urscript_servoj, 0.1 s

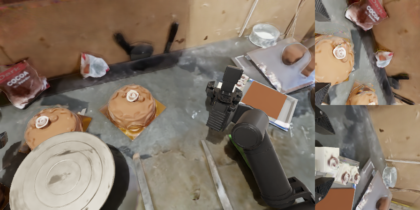R joints -22 -19 9 -112 -59 47 -73, 594 -317 123, 75 -47 -47, -53 -85 0, 81. L joints -5 53 35 -122 32 79 -45, 477 447 218, 75 -31 -58, -37 -93 1, 108. Camera 148 30 709, 57 -9 -82, -16 -99 0
servoj([-0.3814, -0.3357, 0.1616, -1.9520, -1.0352, 0.8253, -1.2817]) # right
rq_move(63) # right
servoj([-0.0788, 0.9196, 0.6117, -2.1370, 0.5596, 1.3813, -0.7797]) # left
rq_move(0) # left

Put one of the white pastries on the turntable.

servoj([-0.3808, -0.3381, 0.1650, -1.9383, -1.0267, 0.8159, -1.2680]) # right
